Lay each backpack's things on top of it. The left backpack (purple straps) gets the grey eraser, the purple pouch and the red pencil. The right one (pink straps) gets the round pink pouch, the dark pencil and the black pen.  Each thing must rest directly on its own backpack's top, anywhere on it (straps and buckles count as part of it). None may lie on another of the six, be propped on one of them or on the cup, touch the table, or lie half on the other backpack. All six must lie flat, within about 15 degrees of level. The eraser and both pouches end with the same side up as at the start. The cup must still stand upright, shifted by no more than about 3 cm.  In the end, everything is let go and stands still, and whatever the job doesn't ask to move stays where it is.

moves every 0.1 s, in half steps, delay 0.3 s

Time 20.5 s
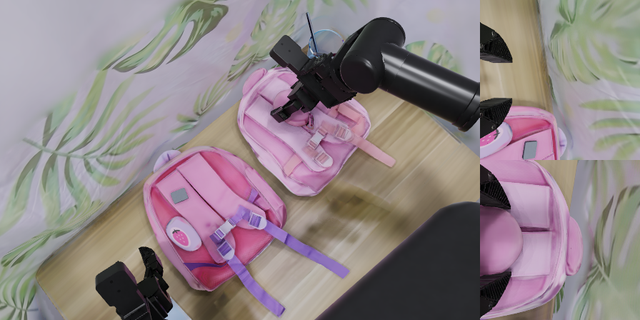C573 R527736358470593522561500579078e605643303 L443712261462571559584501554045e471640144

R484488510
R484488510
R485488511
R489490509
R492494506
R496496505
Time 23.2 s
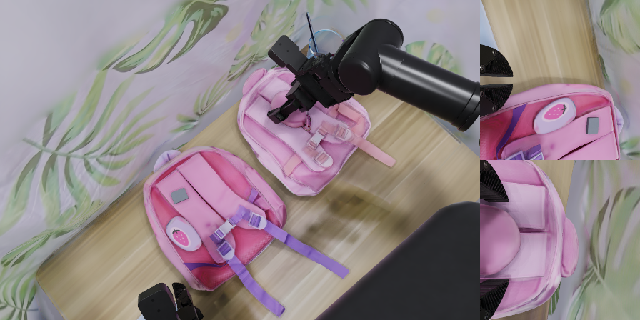C573 R525736359469592523561501580093e605643304 L465725244475584548589501545009e474637138

L522546508
L510520519
L496502531
L498500527
L498500527
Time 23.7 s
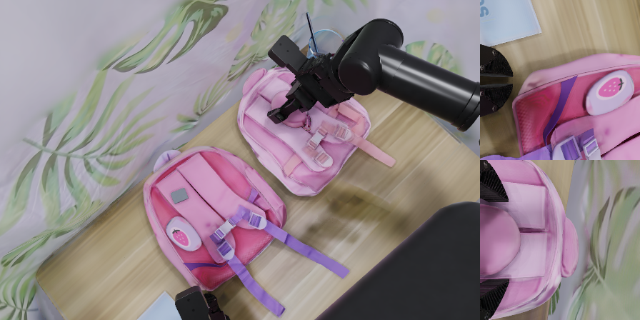C573 R525736359469592523561501580093e605643304 L478742240481588543591500542009e481643142

L498500527
L489486501
L479472476
L450446467509496505500
L432426472518490510500
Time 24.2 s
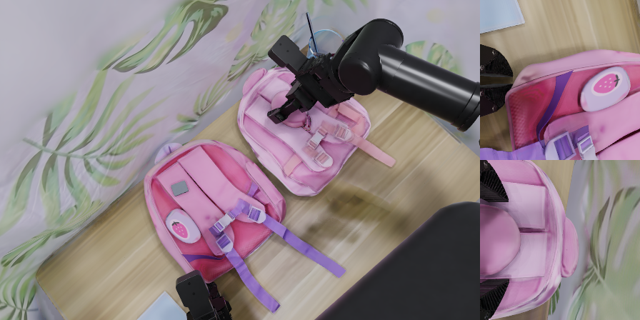C573 R525736359469592523561501580093e605643304 L477742246481588543591500541009e481645145

L429416481525488514500
L441418488527486515500
L464438492519490511500e509462460
L481454494510494506500e510474474
L494476498
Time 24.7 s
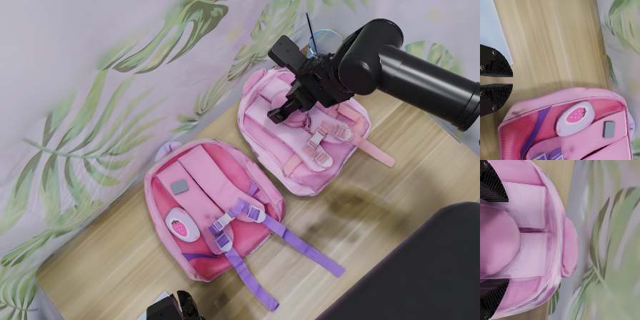C573 R525736359469592523561501580093e605643304 L464726241471580553588500548008e477634134

L496490499
hold
hold
hold
hold
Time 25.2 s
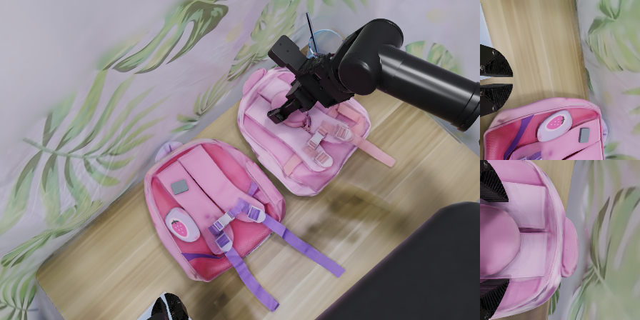C573 R525736359469592523561501580093e605643304 L460718240466574557586500551008e478629129

R502478501
R502456501
R509432514496518502500
R517424517489536504500
R524424527481558507500
R529428531475572510500
R532434536473578513500e406540468
R534438537471580515500e426518491
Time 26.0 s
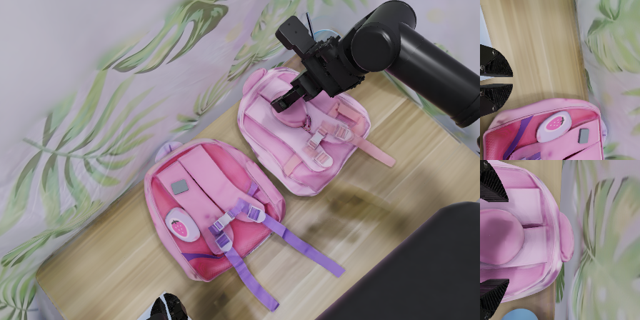C573 R529723360473594522573505568093e603645302 L460718240466574557586500551008e477629129

R548446542470582511500
R549448541467586511500
R552456543465584512500e591468527
R569470542468578504500e617452536
R566494537472566499500
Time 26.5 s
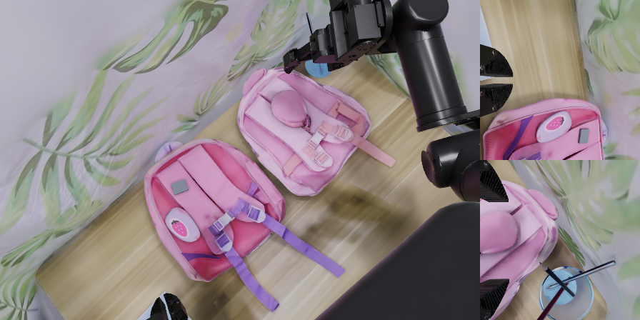C573 R538707368477596516597522507093e589651296 L460718240466574557586500551008e477629129

R553510533476554500500
R533524526485534502500
R521526524494518500500
R509518511497506500500e519482514
R503506503e521482513
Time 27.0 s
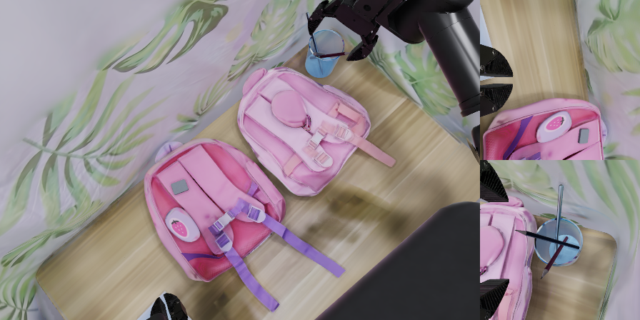C573 R551703379478597506582522447093e604645302 L460718240466574557586500551008e477629129

R507504498
R500506497
hold
hold
hold
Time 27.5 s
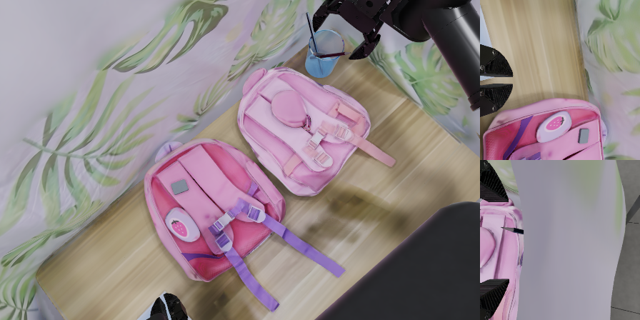C573 R553705381478597505579521442093e606642304 L460718240466574557586500551008e477629129

hold
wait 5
R489508506499500489460
R478516513498500477460
R463524515498498469460
R459532517498498463465e440476556
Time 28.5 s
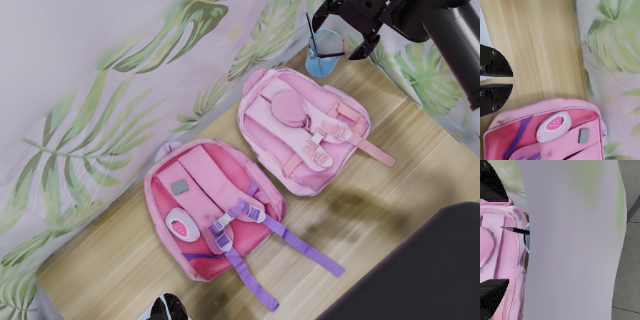C573 R553706381480598505579519442091e605642305 L460718240466574557586500551008e477629129

R468544509498496477479e465476543
R492552506501496490488
R506550500
R501538498
R497518497
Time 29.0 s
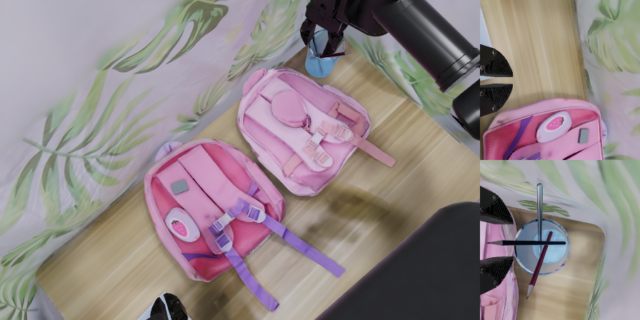C573 R546714385502600504582501443039e594639314 L460718240466574557586500551008e477629129

R498508496e505496504
Re505496504
hold
hold
hold
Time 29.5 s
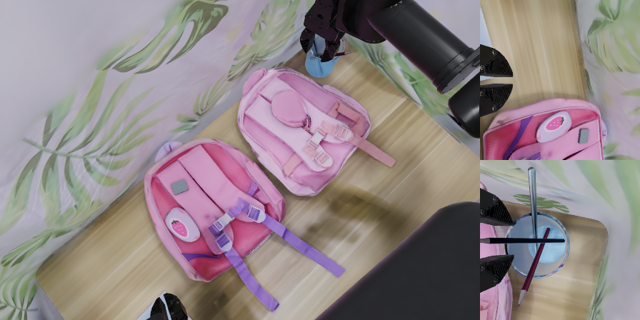C573 R547721385502600503582500443037e593638315 L460718240466574557586500551008e477629129

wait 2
R500500500500500500464
R500498500500500500464
R500500500500500500472
R500500500500500500491
Re511490509
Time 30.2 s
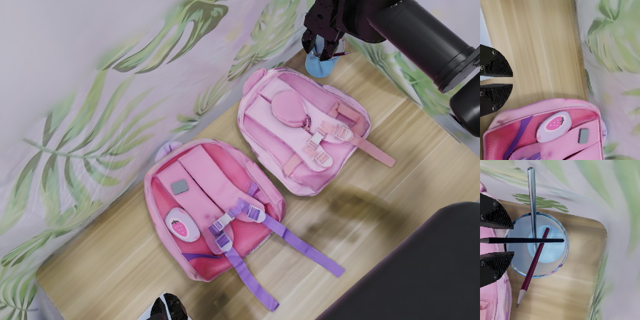C573 R547721385503600504582500443019e593638315 L460718240466574557586500551008e477629129

Re513486509
R497482492
R489464482
R480438472
R476420463
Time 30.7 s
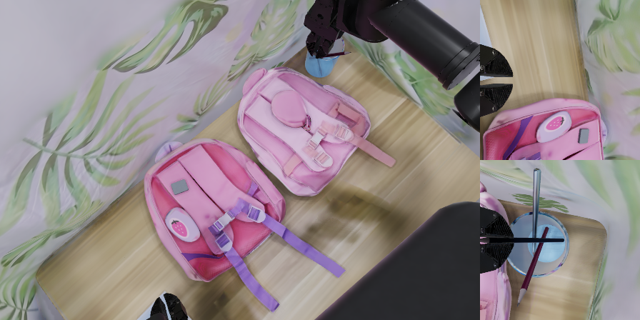C573 R547720385503600504582500443005e595636316 L460718240466574557586500551008e477629129

R467404458e563438534
R470402452
R480422450503494497496
R476442445501492498496
R482484439514476499496e543444514
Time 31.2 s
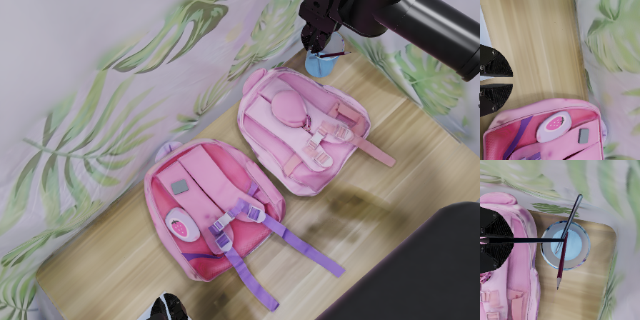C573 R540701377501600504581501441005e604632318 L460718240466574557586500551008e477629129

R486514437528458501496e552450501
R498550424535442499496
R500564421540434500496
R506574417541432499496
R509578417541434499496
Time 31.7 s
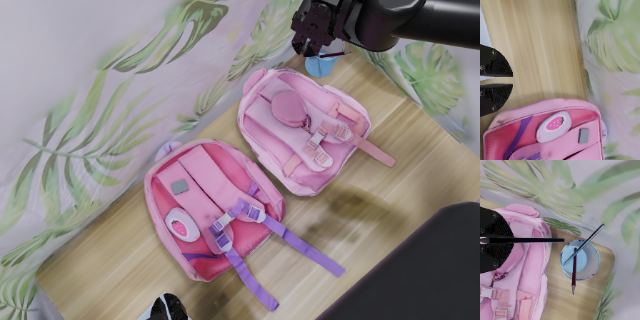C573 R533691367496597522592512462005e615618322 L460718240466574557586500551008e477629129

R510582419540434500496
R513584421540434500496
R518588428540436497496
R518590431540436497496
R517594432535444499496
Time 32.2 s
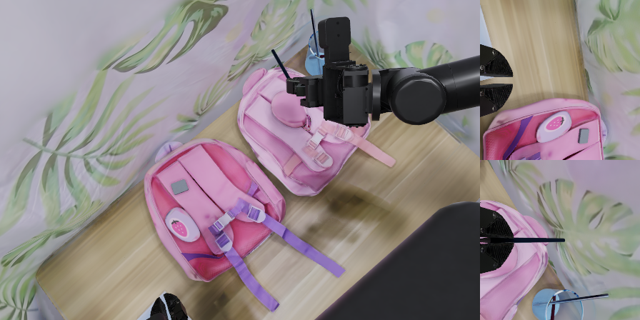C573 R528704353468578553594518530005e624615316 L460718240466574557586500551008e477629129

R518596436531450501496
R516594445513474498496
R520590459500496494496
R507560474e492542461
R508542485e497526470
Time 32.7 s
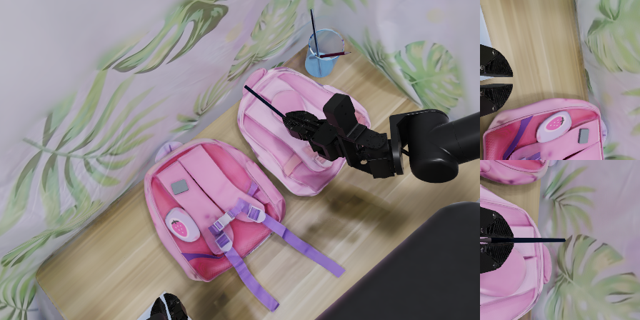C573 R527722340438557554566500575005e626625307 L460718240466574557586500551008e477629129

R514522496
R511512494
R507506492
R507504492
R507504492
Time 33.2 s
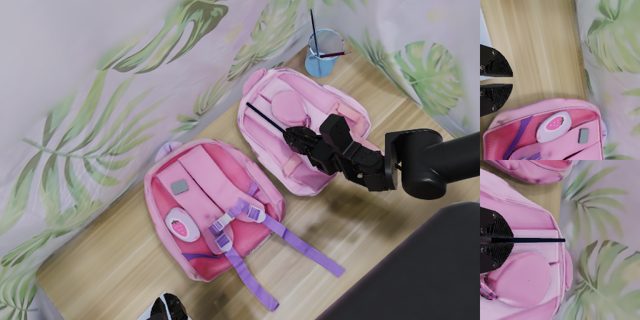C573 R528733337439558554565498576005e624633300 L460718240466574557586500551008e477629129

R507504492
R507504492
R505502497
hold
R501500498499500502518
R501500498499500502518
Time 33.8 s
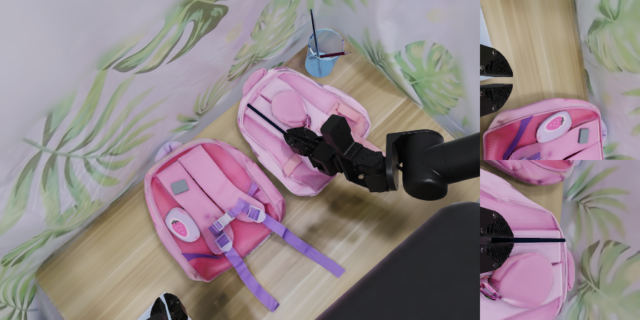C573 R528734336439558553565499576005e624633300 L460718240466574557586500551008e477629129

R503502500500500500515
R503502500500500500507
hold
hold
hold
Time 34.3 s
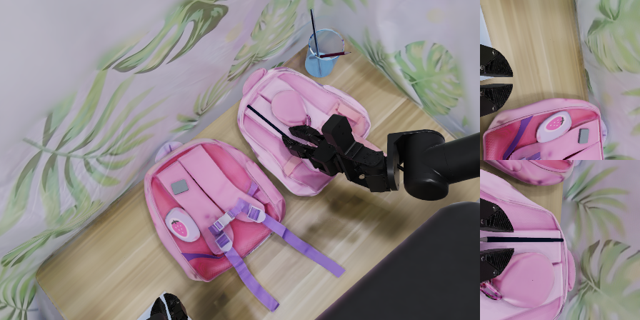C573 R529734336438558553565500576021e624633300 L460718240466574557586500551008e477629129

hold
R500476500500500500514
R500452503500500500514
R518430531492500491511
R533420556485500481505
R544414586475500470500
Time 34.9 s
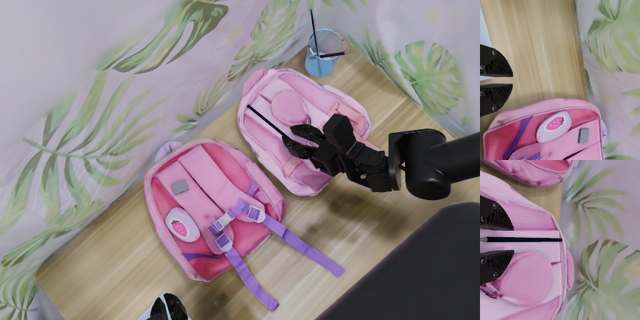C573 R529732335438558553565500576025e624632301 L460718240466574557586500551008e477629129

R547420595466500463500
R548424609468498461500
R547428616470498461500
R547444613473502464500
R526454586484502478500
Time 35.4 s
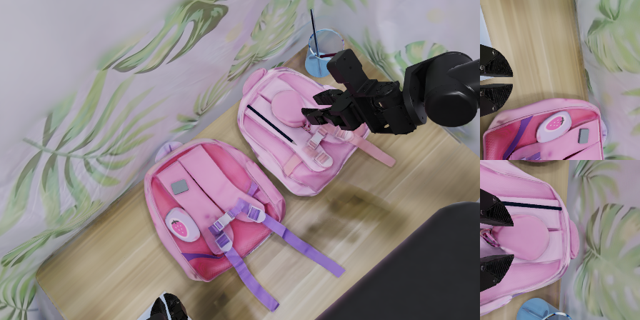C573 R542716350458583536567502574036e628603319 L460718240466574557586500551008e477629129

R519464578483504483500
R519478551482502484500
R519474572482504481500e427558526
R532478579477502475500
R519486572485504487500
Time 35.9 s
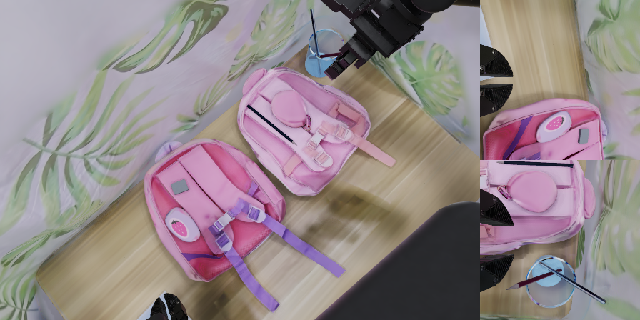C573 R555708369483597515567500575036e621601325 L460718240466574557586500551008e477629129

R504492556494504498500
R509502526
R498500506
R496498499
hold
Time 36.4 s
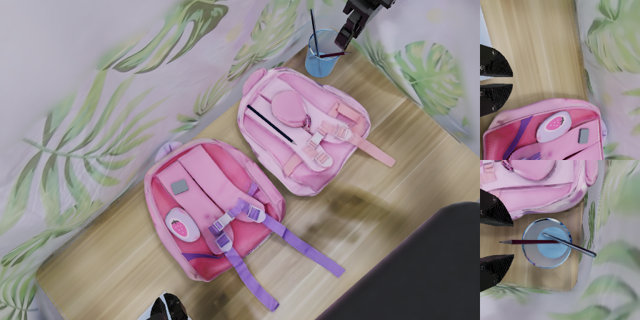C573 R562706384497600503568500573036e605609332 L460718240466574557586500551008e477629129

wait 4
R497522500
R497546500
R500564497
R503566497
R504552498
R504540498
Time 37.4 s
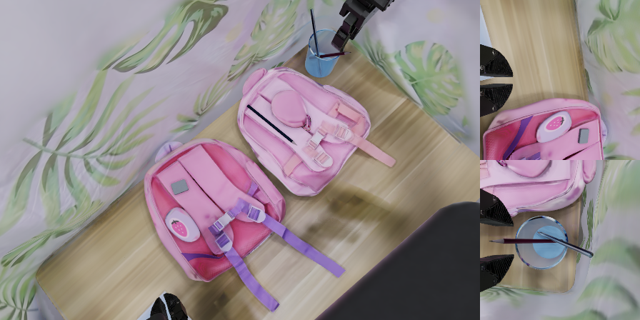C573 R561711385496600503568501574036e602610332 L460718240466574557586500551008e477629129

R504522498
R503510497
R503502500
hold
hold
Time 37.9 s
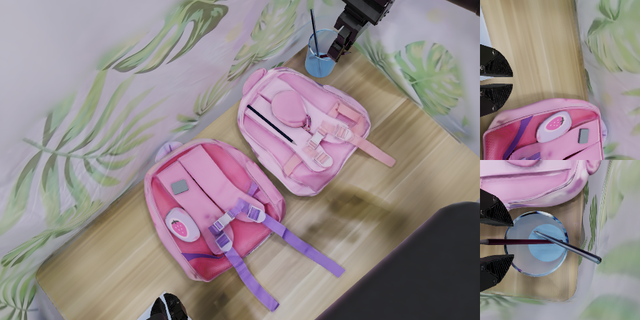C573 R561720385496600502568501574036e599615331 L460718240466574557586500551008e477629129

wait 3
R503500500501500498464
R503500500501500498464
R498500499500500500473
R500500500500500500492
hold
hold
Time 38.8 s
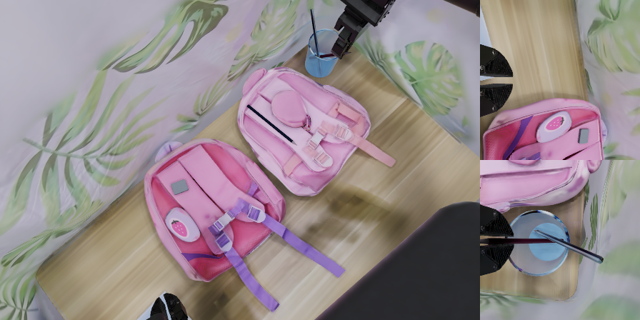C573 R561721385497600503568500574007e599615331 L460718240466574557586500551008e477629129

R507482495
R515464489
R527438481
R534420474
R541408472e573428492
R543404469e570418490
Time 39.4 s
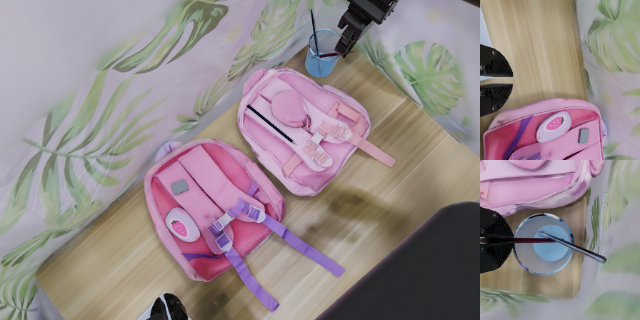C573 R562716383497600502568500573005e603612331 L460718240466574557586500551008e477629129

R541418475
R528432474
R494464455503498503496
R466488441506500505496
R439516418514500515496
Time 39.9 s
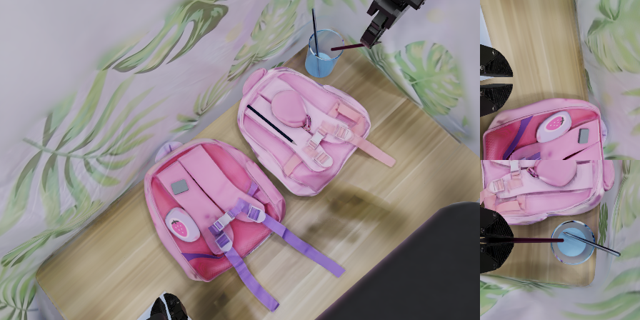C573 R571694375497600503568500573005e619596328 L460718240466574557586500551008e477629129

R429532411524502521496
R428544397527502524496
R423550390524500527496
R422552392523500528496
R419554395523502528496
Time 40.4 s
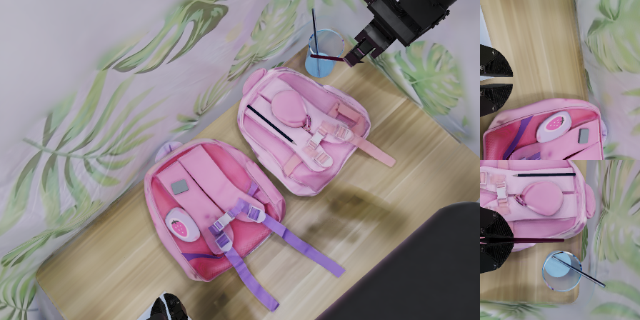C573 R556693361483597519570498571005e627585324 L460718240466574557586500551008e477629129

R415558391523504528496
R413560392522504530496
R414562395522504530496
R419566405523504528496
R417568406523504528496e465662397
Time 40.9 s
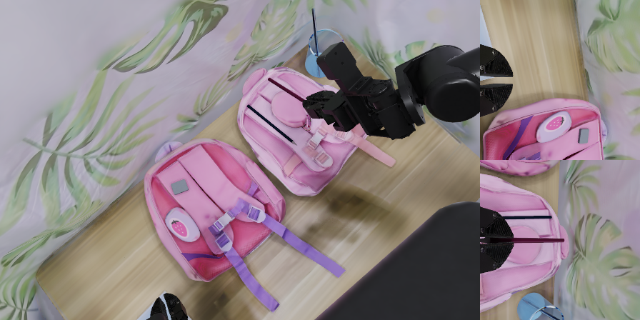C573 R534704340460580545572497570005e626600320 L460718240466574557586500551008e477629129

R419570410523504525496e455650378
R426572417512506516496
R427572423505504507496
R438560443
R453552459
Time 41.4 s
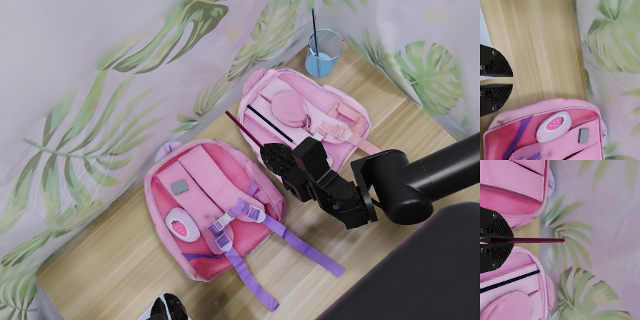C573 R511718319444555562574499568005e617637301 L460718240466574557586500551008e477629129

R478540483
R490530494
R499514502
hold
R497498500
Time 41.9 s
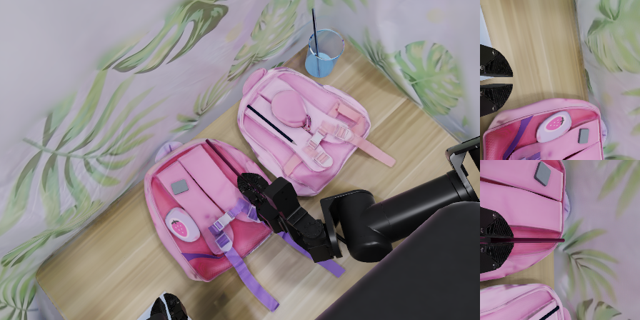C573 R500732308443553563574500567005e605651288 L460718240466574557586500551008e477629129

hold
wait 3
R498500499500500500518
R498500499500500500518
R500500500500500500516
R500500500500500500507
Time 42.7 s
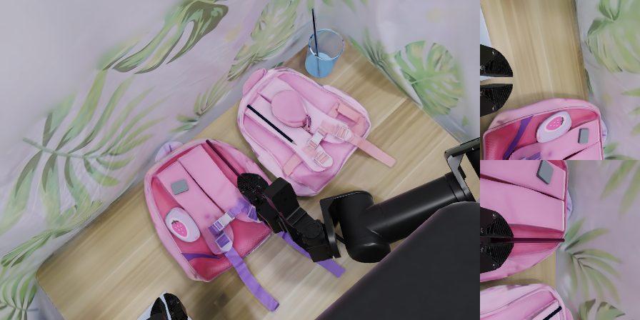C573 R500733308444553563574500567005e604651287 L460718240466574557586500551008e477629129

hold
hold
hold
R503480503500500500514
R503460505500500500514
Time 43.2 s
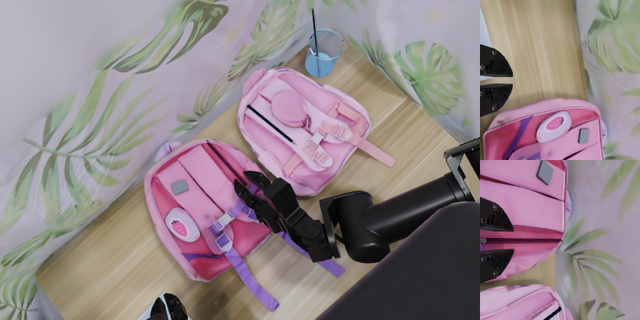C573 R500733308443553563574500567022e604651288 L460718240466574557586500551008e477629129

R524456537500502500511
R541462568502502501505
R564466603509508502500
R573468614512514505500
R577474618512518508500e543470508
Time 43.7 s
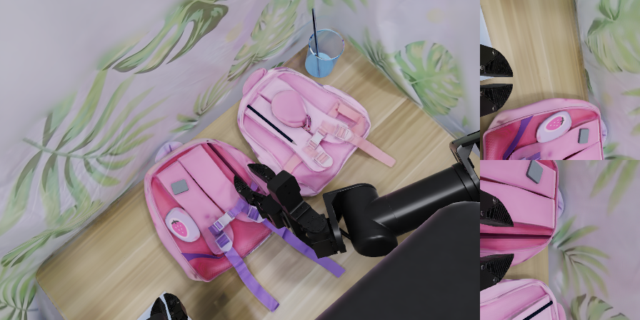C573 R502726312443553563575500566035e608648291 L460718240466574557586500551008e477629129

R578476621513518506500e538474502
R582480622513518506500
R579480625513518506500
R581482624513518506500
R578480624515518508500
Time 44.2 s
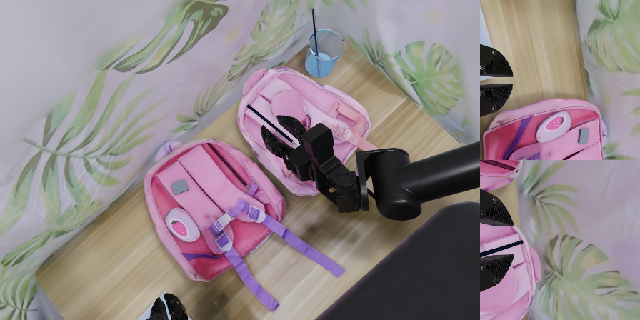C573 R519718340449543575582499557036e617640297 L460718240466574557586500551008e477629129

R579482625516518506500e505500494
R578484627514520505500e498508490
R575486618510520506500
R567486612510516506500
R544490586507508504500
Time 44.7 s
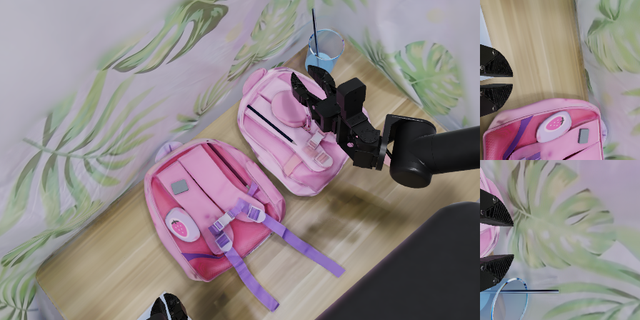C573 R537713371458530586590499544036e620637299 L460718240466574557586500551008e477629129

R527494563504504501500
R512496532
R505496512
hold
hold
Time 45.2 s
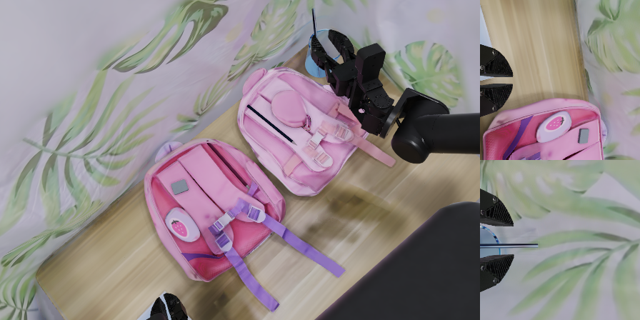C573 R549711392465523591593500537036e617639299 L460718240466574557586500551008e477629129

R496506523497502500500
R490512545
R484510558
R481512561
R485508551
R490504539
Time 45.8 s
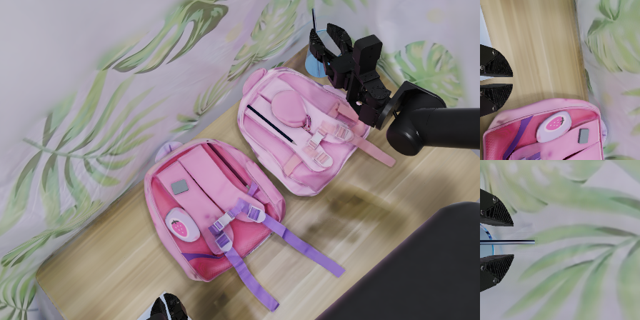C573 R548713398465524590593500536036e613640301 L460718240466574557586500551008e477629129

R496504520
R499502507
hold
hold
hold
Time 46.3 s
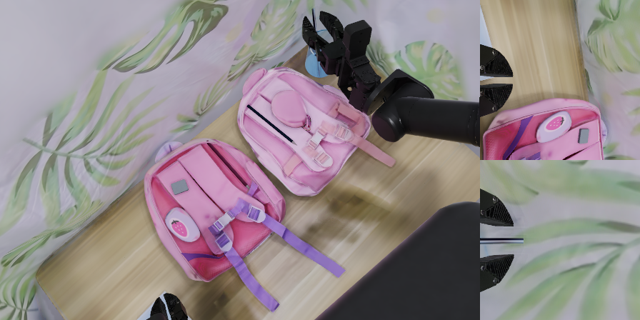C573 R545714407465524591593500536036e605643303 L460718240466574557586500551008e477629129

R502500501500502500464
R500500500500502500464
R498500499500500500473
R498500499500500500492
hold
hold
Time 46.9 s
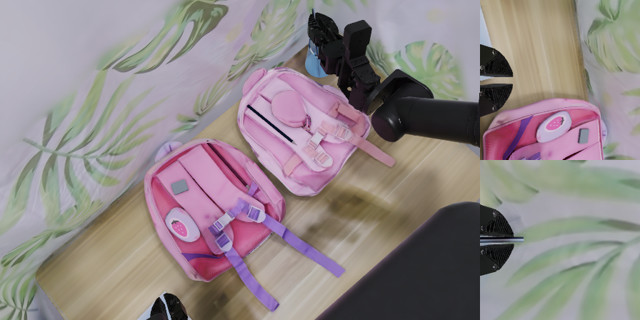C573 R545715407466524591594500535007e605643303 L460718240466574557586500551008e477629129

R499482502
R499462504
R501428508
R501408508
R496394510
R495392509
